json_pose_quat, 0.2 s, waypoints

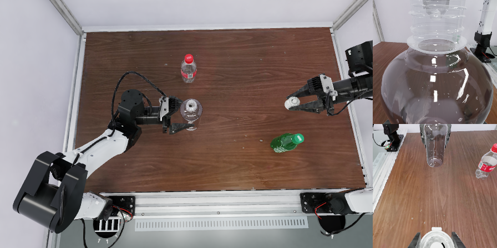R 301 -193 240, -5 84 -54, 100 4 -3, 32. L 290 98 166, 2 -99 -12, -100 -3 5, 64. Camera 105 109 786, 25 0 -97, -2 -100 -1
{"right": {"position": [0.301, -0.193, 0.240], "rotation": [0.354, -0.614, -0.628, -0.322], "gripper": 0.032}, "left": {"position": [0.290, 0.098, 0.166], "rotation": [0.474, 0.548, -0.510, 0.464], "gripper": 0.064}}

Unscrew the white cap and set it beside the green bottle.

{"right": {"position": [0.298, -0.235, 0.217], "rotation": [0.373, -0.582, -0.647, -0.323], "gripper": 0.000}, "left": {"position": [0.310, 0.124, 0.173], "rotation": [0.449, 0.563, -0.484, 0.498], "gripper": 0.023}}
